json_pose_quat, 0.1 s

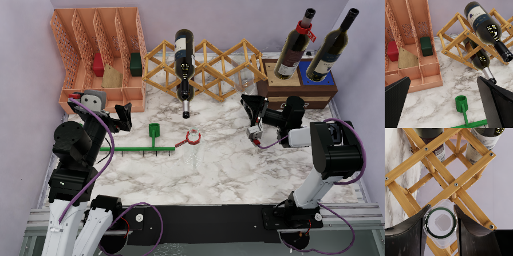R 394 -154 140, 41 91 -9, 1 9 100, 29. L 250 256 339, 98 -20 0, -20 -98 0, 86. Camera -170 42 941, 49 -1 -87, -1 -100 0
{"right": {"position": [0.394, -0.154, 0.140], "rotation": [0.151, 0.142, 0.723, 0.659], "gripper": 0.029}, "left": {"position": [0.250, 0.256, 0.339], "rotation": [0.070, 0.703, -0.071, 0.704], "gripper": 0.086}}

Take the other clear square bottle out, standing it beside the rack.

{"right": {"position": [0.392, -0.155, 0.169], "rotation": [0.197, 0.099, 0.712, 0.666], "gripper": 0.000}, "left": {"rotation": [0.069, 0.704, -0.071, 0.703]}}
